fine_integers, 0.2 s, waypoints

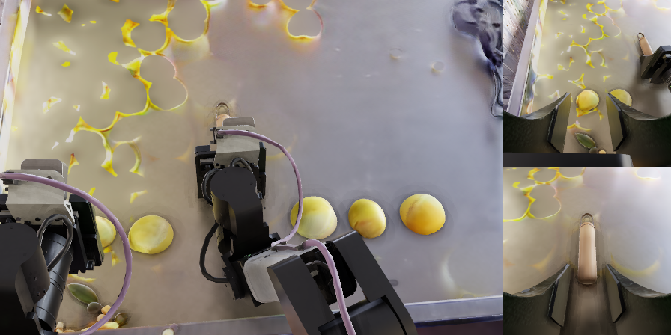R 600 18 18, 99 10 -13, 10 -100 -1, 46. L 422 207 149, 98 -1 -22, -1 -100 0, 47. Camera -1 1 852, 57 -2 -82, -1 -100 2
59973,1821,1794,-23047,-1038,-20277,4612,42204,20742,14934,24480,-72,19572,4701

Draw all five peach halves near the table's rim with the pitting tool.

60044,1910,2556,-22959,-1013,-20350,4826,42191,20734,14916,24484,-73,19566,4766
